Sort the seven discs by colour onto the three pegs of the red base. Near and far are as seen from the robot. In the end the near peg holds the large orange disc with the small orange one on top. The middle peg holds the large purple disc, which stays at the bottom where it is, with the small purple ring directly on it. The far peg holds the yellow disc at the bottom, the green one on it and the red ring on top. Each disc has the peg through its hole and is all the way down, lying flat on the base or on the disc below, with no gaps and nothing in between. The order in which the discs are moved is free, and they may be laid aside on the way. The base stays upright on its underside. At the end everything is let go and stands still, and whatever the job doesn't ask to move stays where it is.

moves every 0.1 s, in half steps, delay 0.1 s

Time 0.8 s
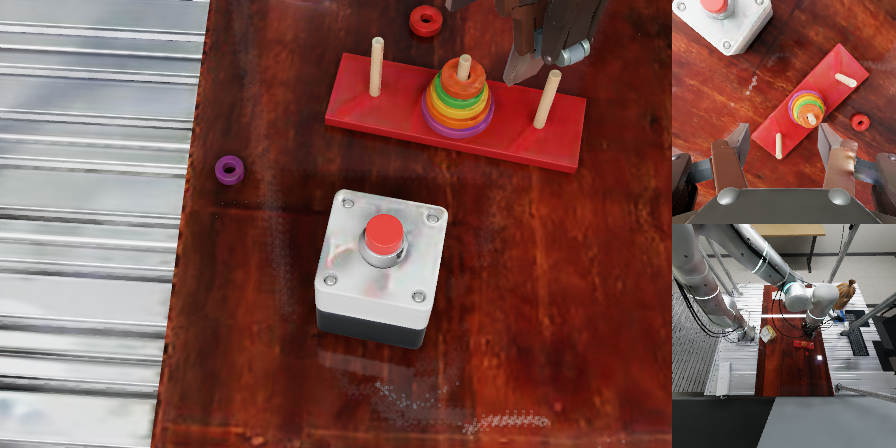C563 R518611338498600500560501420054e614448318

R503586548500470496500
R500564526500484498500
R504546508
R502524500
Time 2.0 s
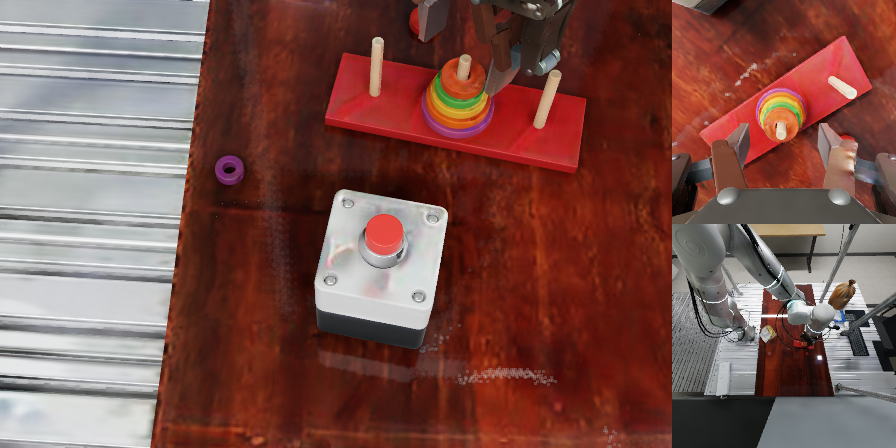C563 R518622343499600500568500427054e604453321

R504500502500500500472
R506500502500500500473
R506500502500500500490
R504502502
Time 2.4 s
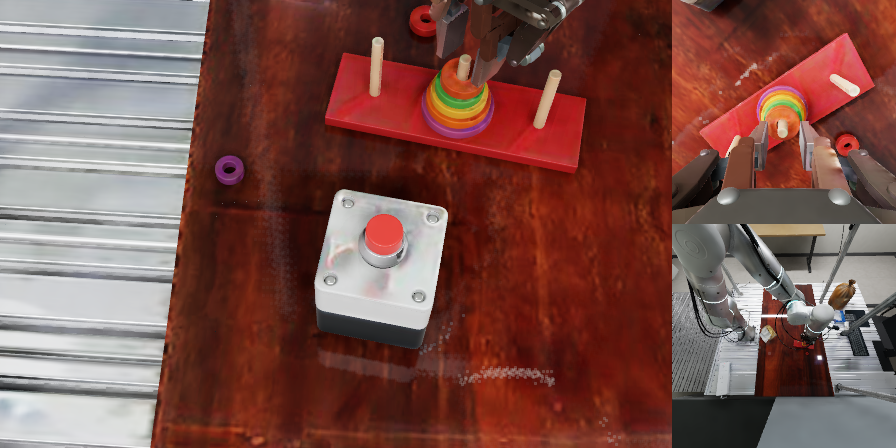C563 R519623343500600500568500427025e605453321

hold
R502504500
R502504500
R502506500
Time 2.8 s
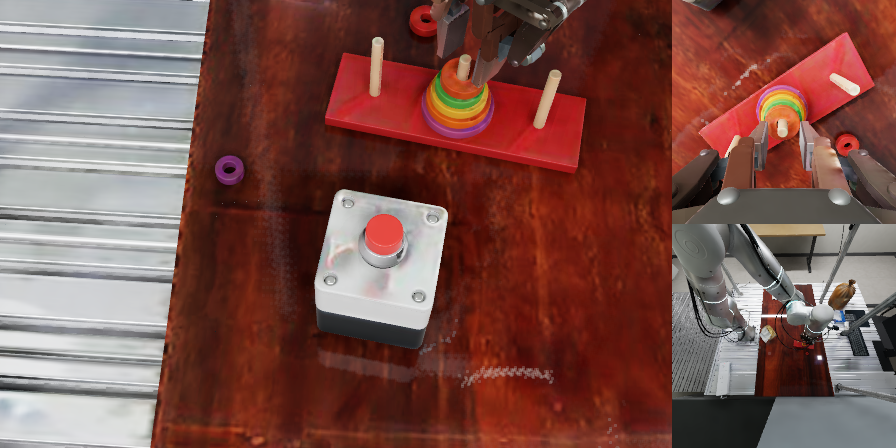C563 R519623343499600500568500427025e604453321

R502506500
R502506500
R502506500
R502506500
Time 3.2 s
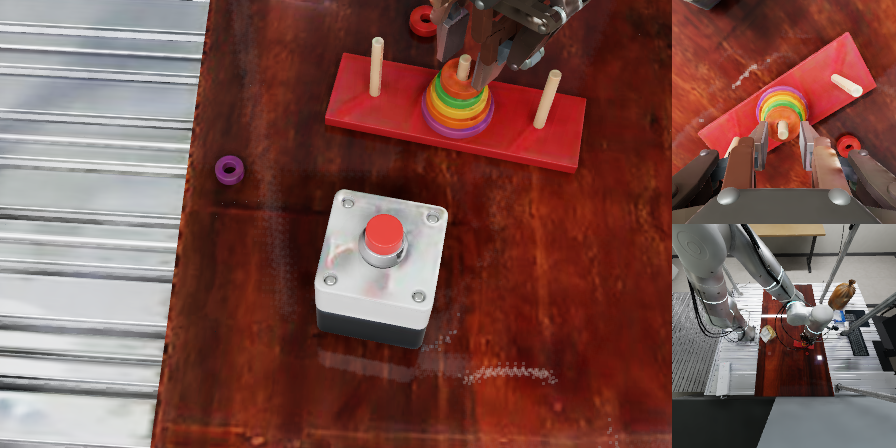C563 R519624343499600500568500427025e604453321

R502506502
R502506502
R502506500
R502508500
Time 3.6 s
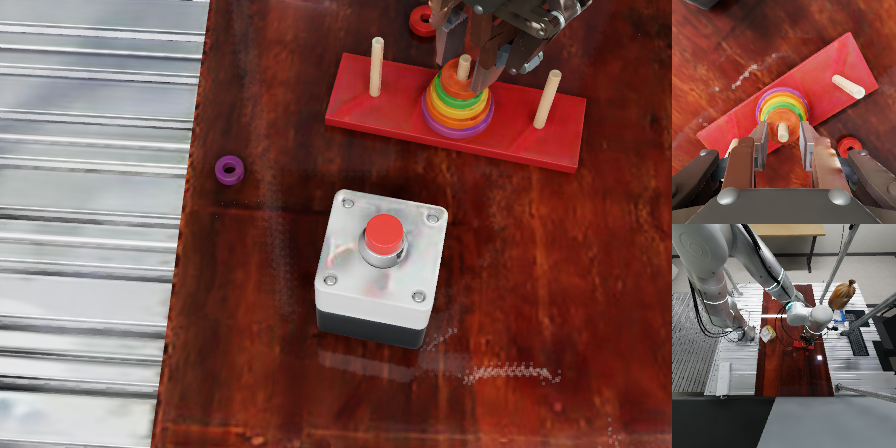C563 R519625343499600500568500427025e603454322

R502508502
R502506502
R500500500
hold
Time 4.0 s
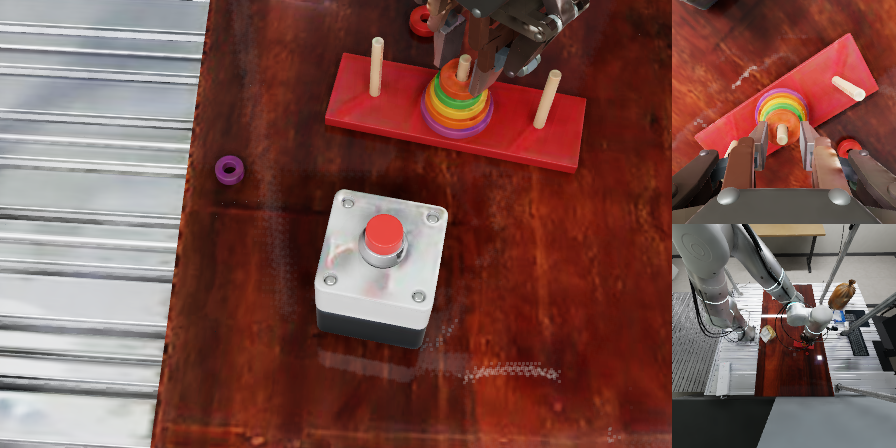C563 R518625343499600500569500427026e603454322

R502500500
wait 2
R502498500500498500528
R500496500500496500528
R502496502500496500527
R504496502500498500513
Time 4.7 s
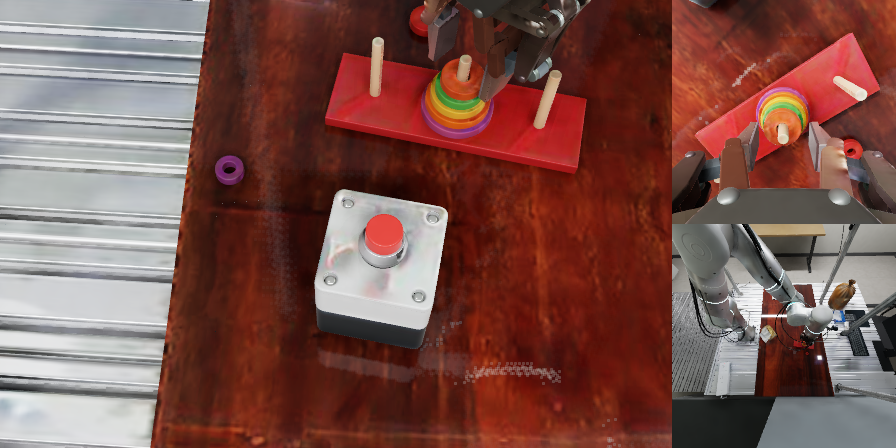C563 R519625343500600500570500428053e602454322

R502506500
R502516500
R502520500
R504524500
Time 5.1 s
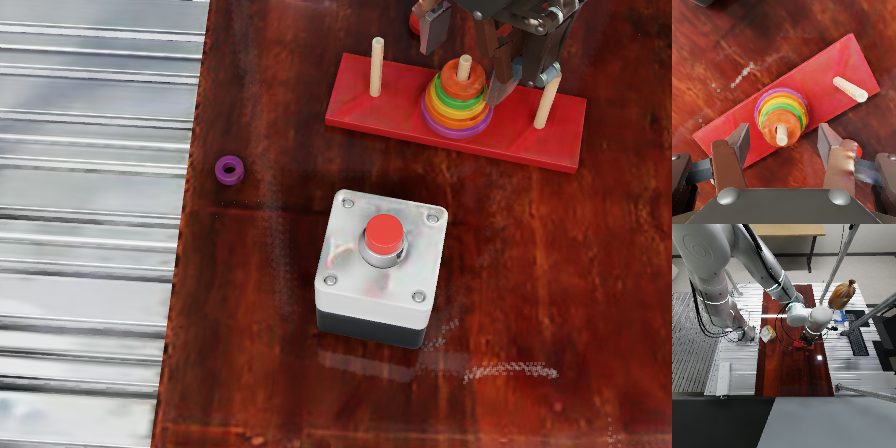C563 R519627343499600500570500429053e602454322

R502514500
R502506502
hold
hold
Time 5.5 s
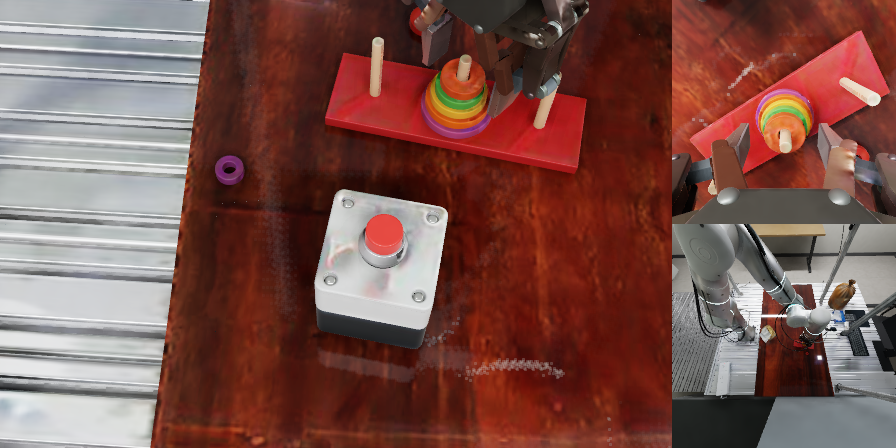C563 R519629343500600499570500429053e600455322

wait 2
R500500500500500500460
R500500500500500500460
R500500500500500500460
R500500500500500500465
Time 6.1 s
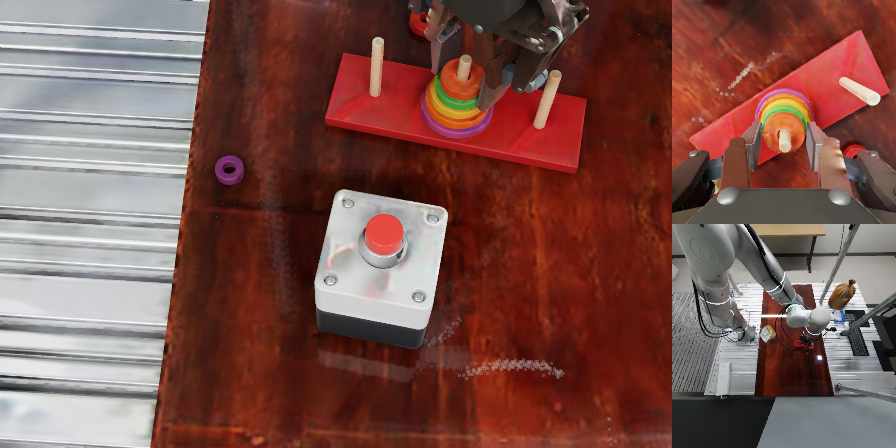C563 R519629343500600500570500429034e600455322

R500500500500500500467
R500500500500500500467
R496490500500500500467
R492480501
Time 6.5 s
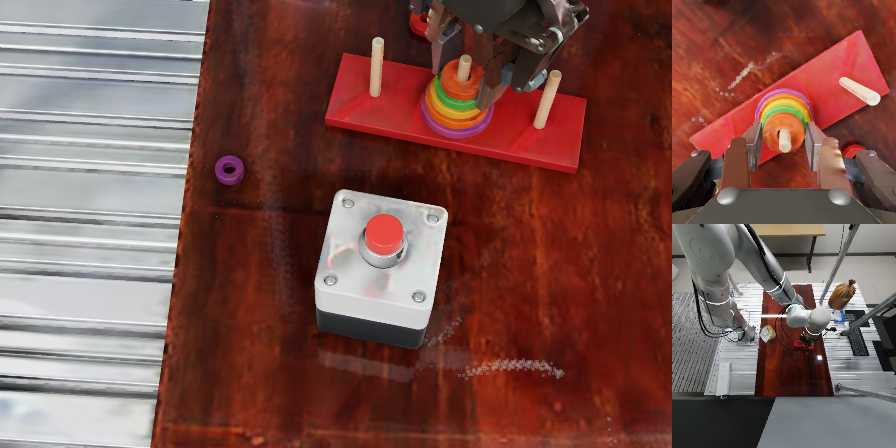C563 R520629343500600500570500429034e601455322

R490462501
R488446501
R493444486
R500448472
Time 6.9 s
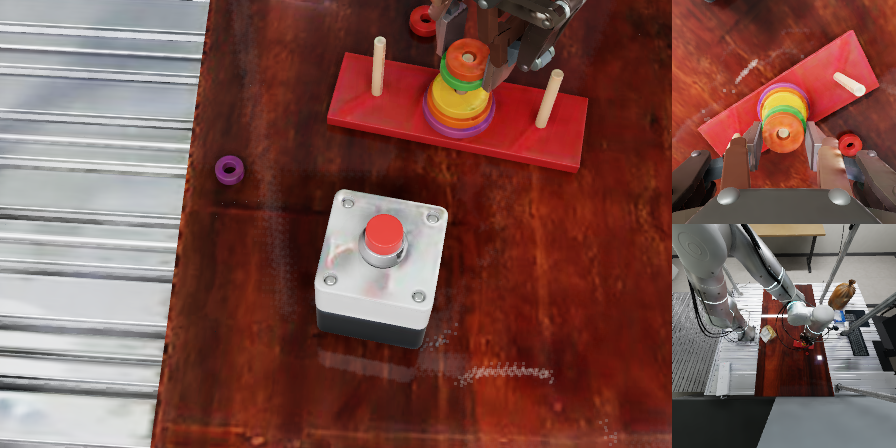C563 R519620343500600500570500428034e607452321

R518466443
R533484420
R538508409
R538522409
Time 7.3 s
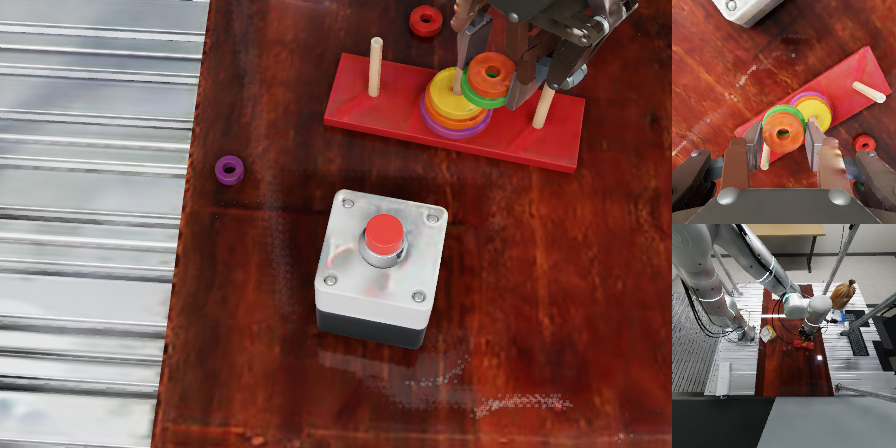C563 R524618329499600500569501427034e611449318

R532546430
R527564448
R520576475
R520580493
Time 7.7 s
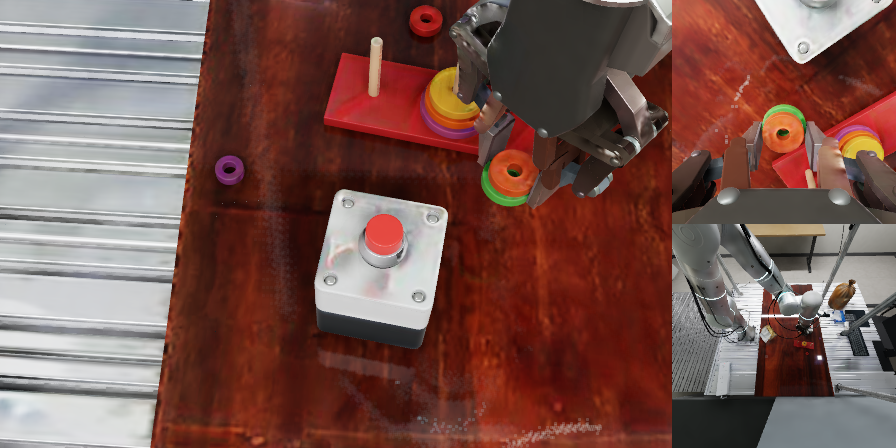C563 R526629320498600499570501429034e606452315

R514566503
R514550503
R508528499
R506514500
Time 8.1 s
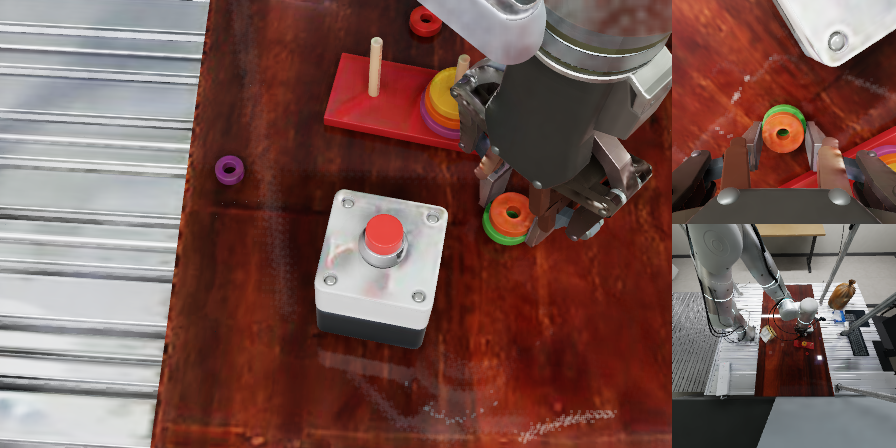C563 R527637321500600499570500429034e599455315

R502504500500500500519
R502502500500500500519
R500502500500500500519
R500500500500500500514
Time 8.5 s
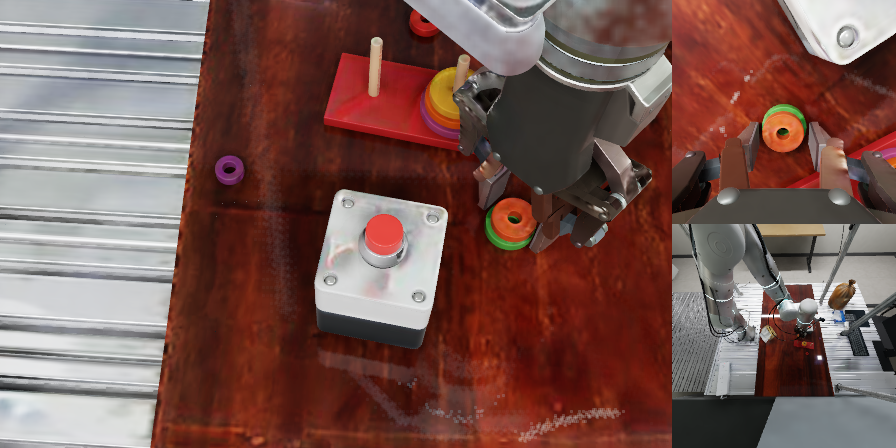C563 R527637321500600499570500429053e598456315

hold
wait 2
R494484498
R490470499502500498500
R486442501504500498500
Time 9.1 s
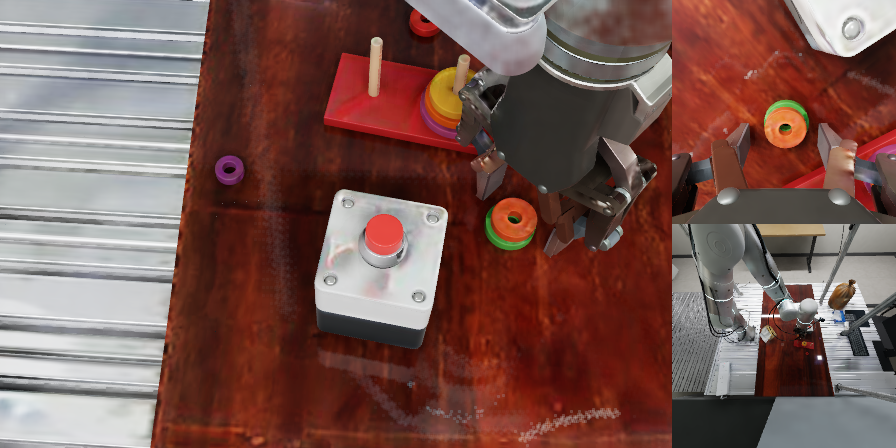C563 R529636321502600500570499428053e600454315

R482422501
R473416520502500502505
R468420540504502500505
R464444564504506500505
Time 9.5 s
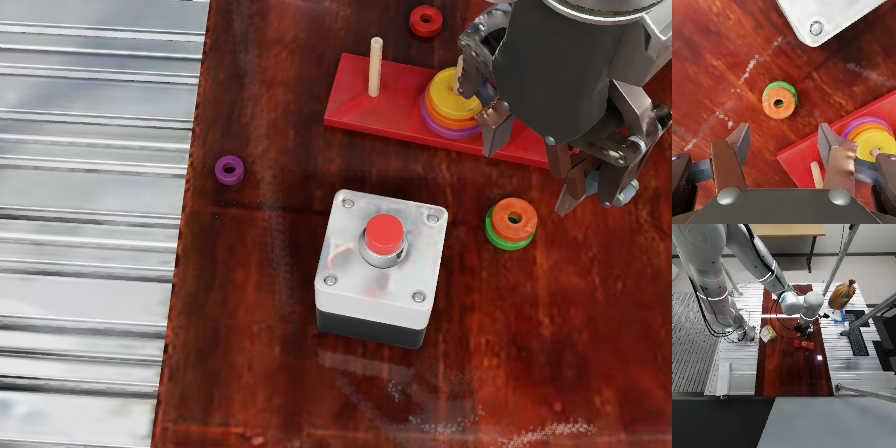C563 R526621326505600503570499428058e608451316

R459466579
R465490584502506500500
R473504578502508500500
R481514551
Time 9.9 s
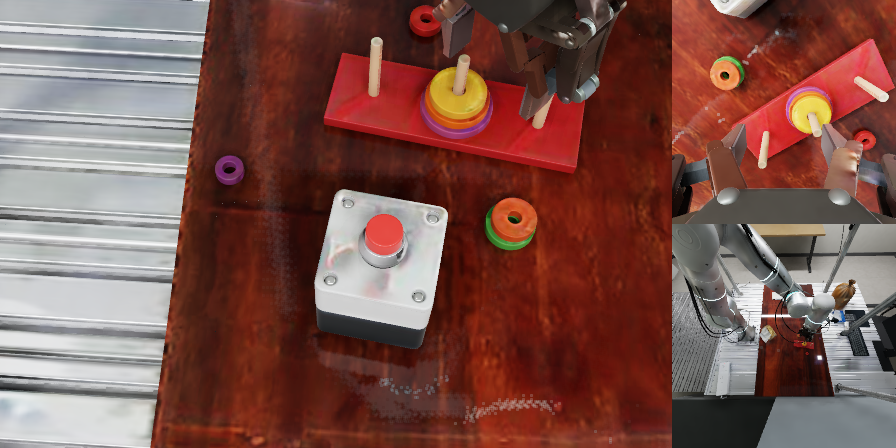C563 R520619340505600505568500426059e607451318

R490520529
R497514510
R500506504
hold
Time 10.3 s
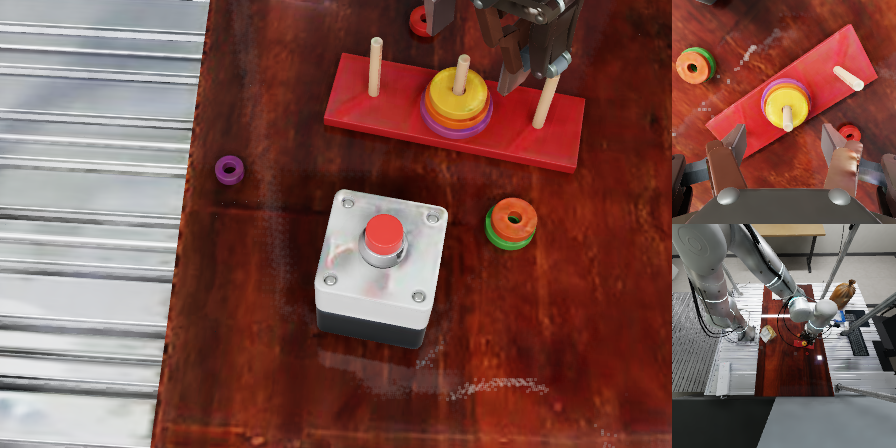C563 R520621343505600505567500426059e604453319

hold
R496510502
R494520502
R500536500
R504548500
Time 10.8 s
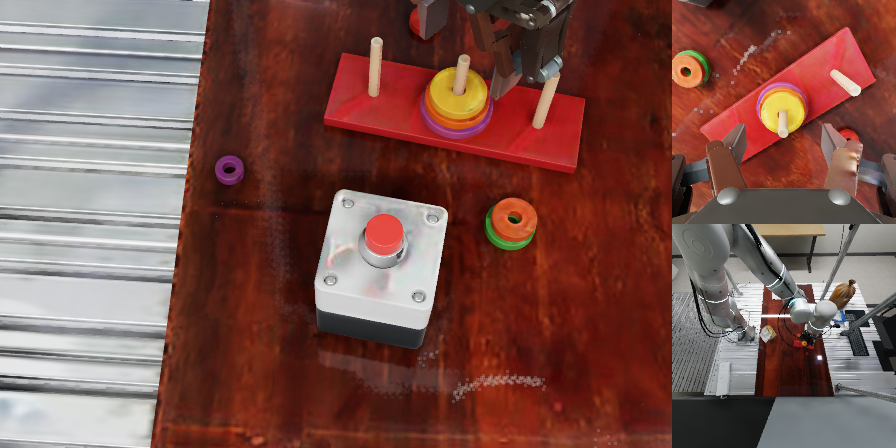C563 R518624343504600505567501426059e601454320

R508544499
R512538499
R506520498
R504510498
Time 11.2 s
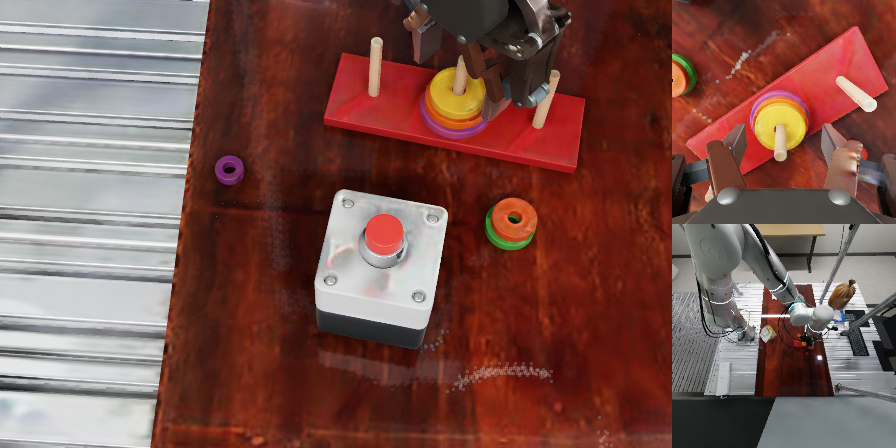C563 R519630343504600505567500426059e597457320

hold
hold
R502500498500500500460
R502500498500500500460
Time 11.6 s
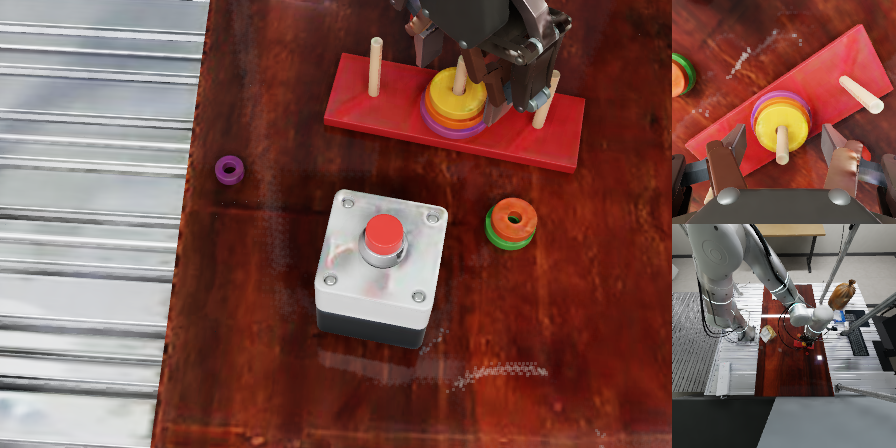C563 R519631343504600505567500426058e597457320

R502500498500500498460
R500500498500500498460
R500500498500500500461
R500502498500500500461
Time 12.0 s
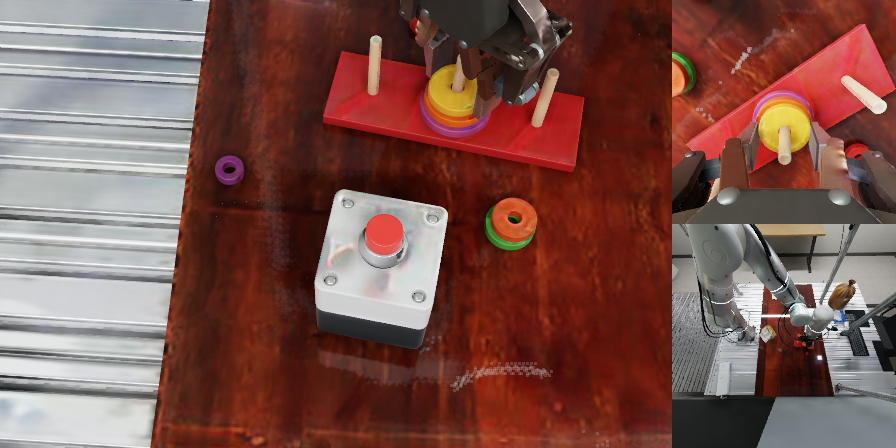C563 R519631343505600505567500426040e596457320

hold
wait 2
R498492498
R494482500
R492464501
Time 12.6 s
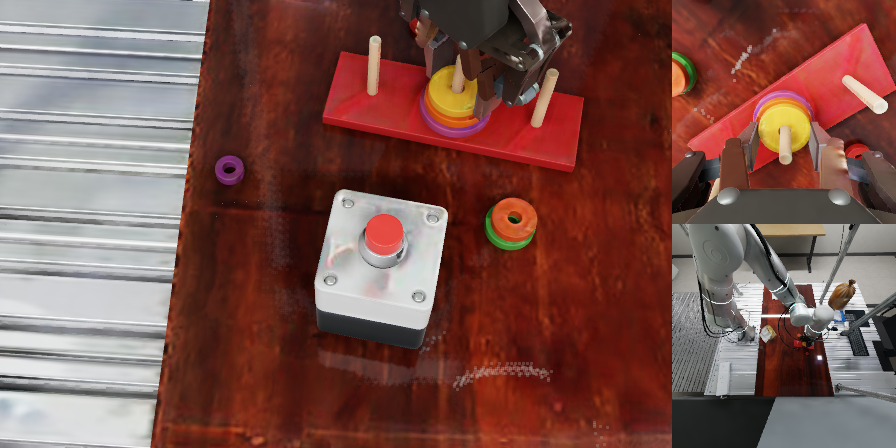C563 R519629343506600505567499426040e598456320

R490450499
R488442497
R488442499
R470454500
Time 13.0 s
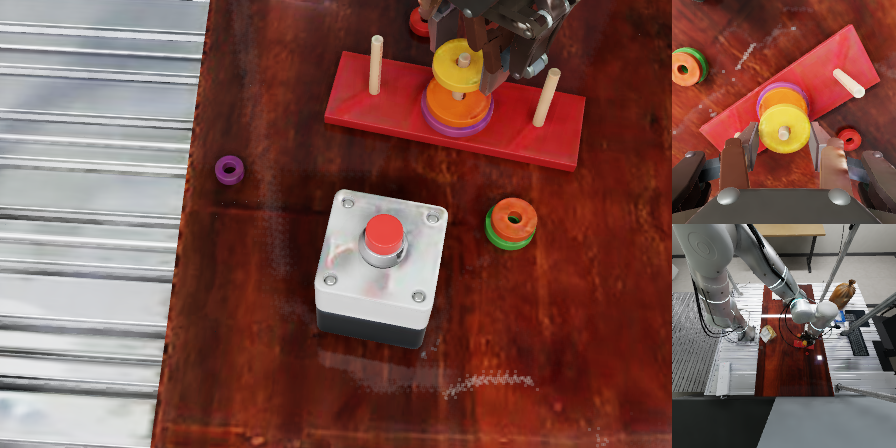C563 R519621343506600505567499426040e601454320

R454466501
R440482508
R435496514
R447508515
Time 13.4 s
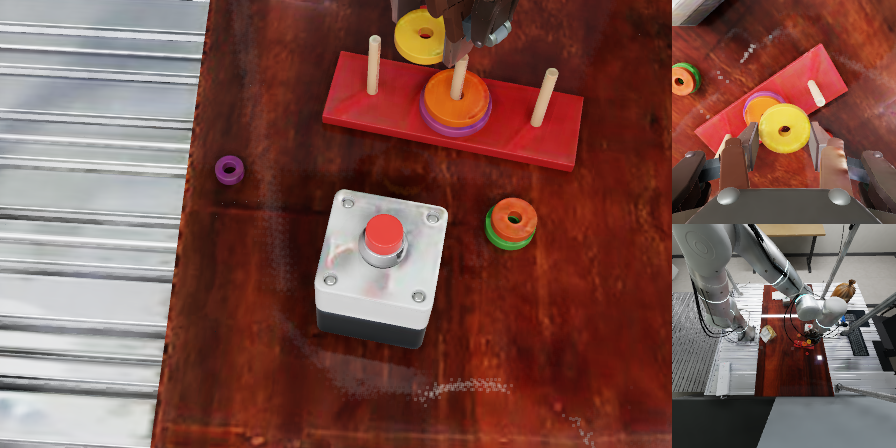C563 R509617345505600505568500426040e600455320

R461516513
R483512509
R496506504
hold
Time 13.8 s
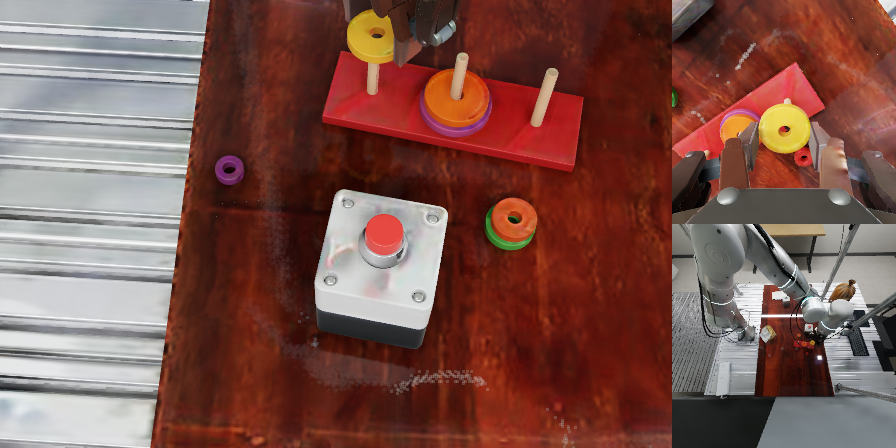C563 R504619346505600505567500426040e596458321

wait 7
R500502502
R500504504
R500504504
hold
hold
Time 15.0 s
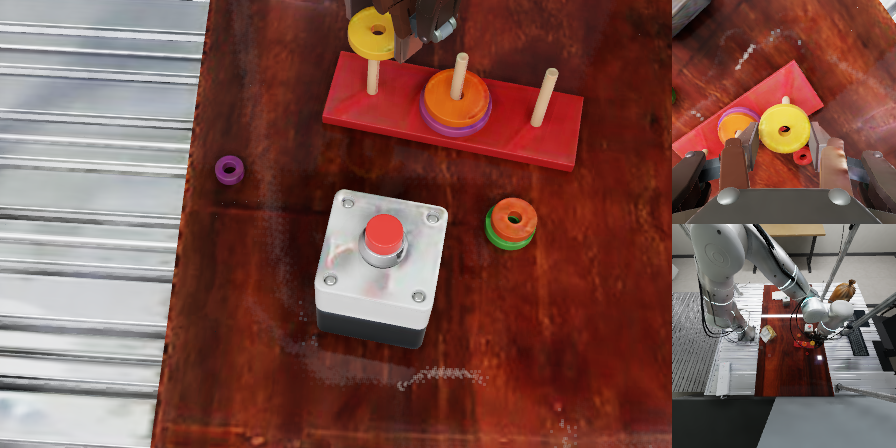C563 R505619347505600505567500426040e596458321

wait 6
R500502500
R500504500
hold
hold
hold
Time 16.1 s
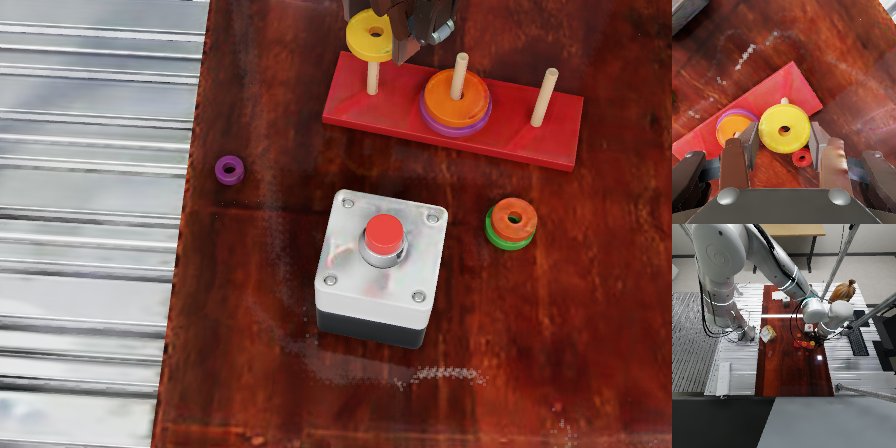C563 R504620347505600505567500426040e595458321

hold
hold
R500502500
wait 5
R500502500
hold
hold
hold
hold
R500502500
R500504500
R502506500
R502506500
R502504500
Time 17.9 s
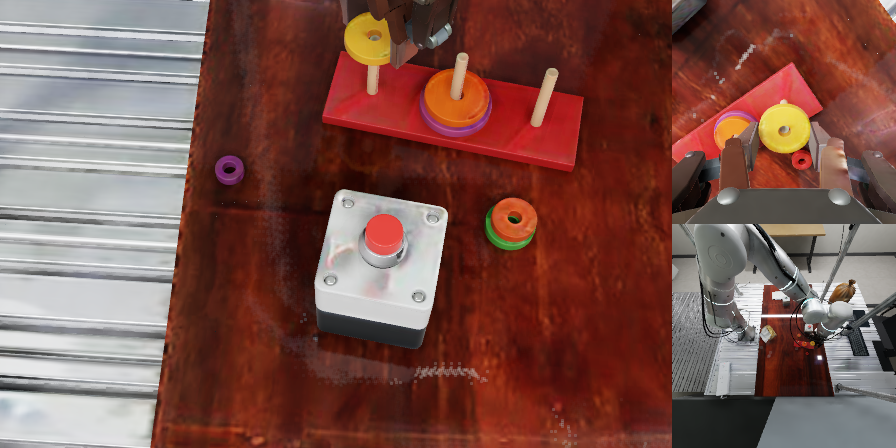C563 R504621347505600505567500426040e594459321

hold
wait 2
R502508500
R502516500
R504532500
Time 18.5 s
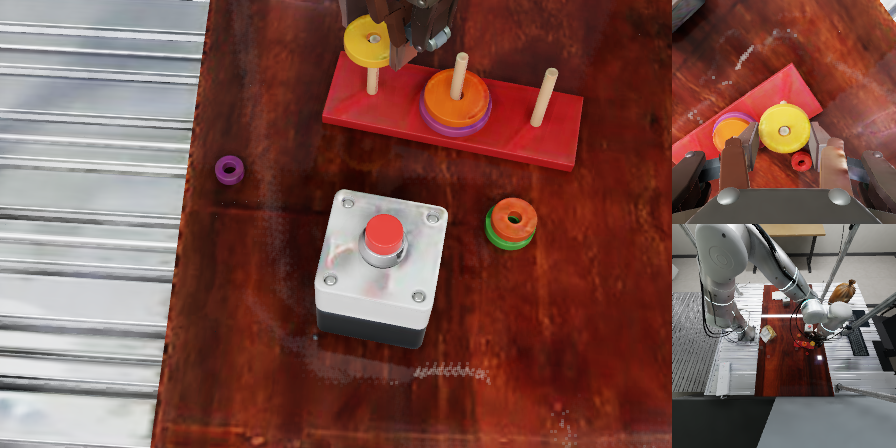C563 R504623347504600505567501426040e593460321

R506544500
R508550497
R510552497
R504540498
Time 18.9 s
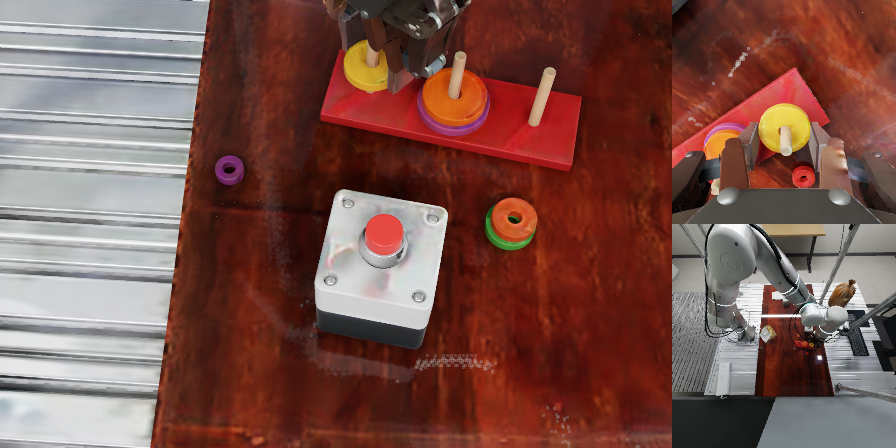C563 R504632347504600505567500426040e589463322

R502530498
R500514498
R498504498
R496500500500500500519
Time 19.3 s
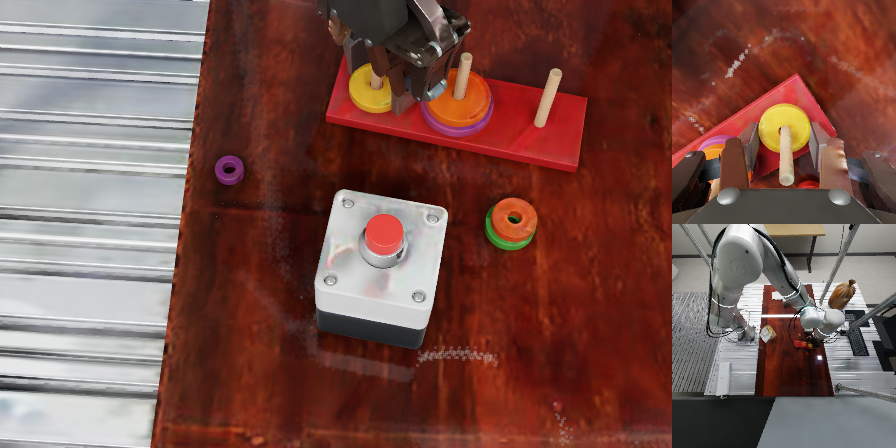C563 R505635347505600505567500426040e586465322

R496500500500500500519
R498498498500500500519
R500498498500500500514
R500498500
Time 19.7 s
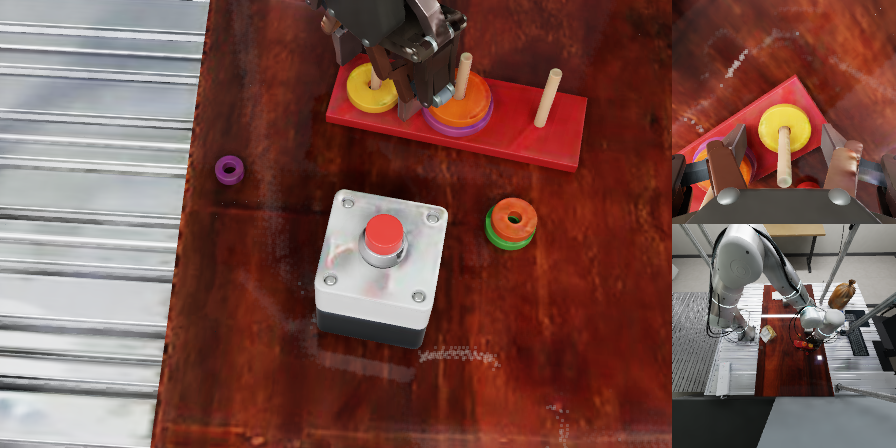C563 R505635347505600505567500426059e586465322

R498498500
R494484500
R490470501
R486444499504500498500
R488426499
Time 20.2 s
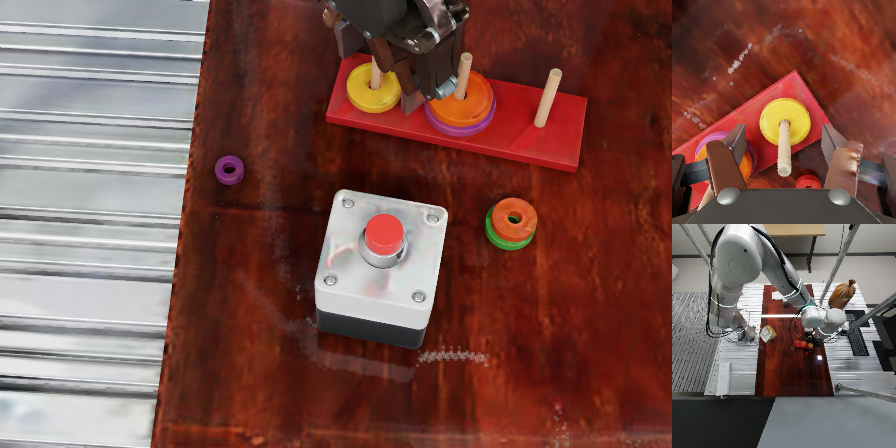C563 R506629348508599506567499426059e589462321

R490424493504500498500
R500430494506502498500
R525454486506504498506
R553476483504506498506
